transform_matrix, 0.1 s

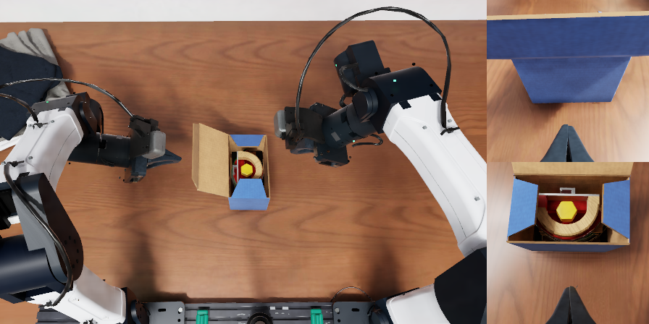R 306 -71 185, -2 55 -83, 100 2 0, 0. L 304 166 146, 3 -88 -48, -100 -2 -2, 0. Camera 61 32 795, 34 0 -94, 0 -100 0
right matrix: -0.017 1.000 -0.017 0.306 0.833 0.023 0.553 -0.071 0.553 -0.005 -0.833 0.185; gripper: 0.000
left matrix: -0.009 -0.999 0.033 0.304 -0.481 -0.025 -0.876 0.166 0.877 -0.024 -0.480 0.146; gripper: 0.000

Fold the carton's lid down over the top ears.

right matrix: 0.116 0.992 0.045 0.306 0.844 -0.122 0.522 -0.073 0.524 -0.023 -0.852 0.185
left matrix: 0.010 -1.000 0.016 0.302 -0.473 -0.018 -0.881 0.133 0.881 0.001 -0.474 0.153
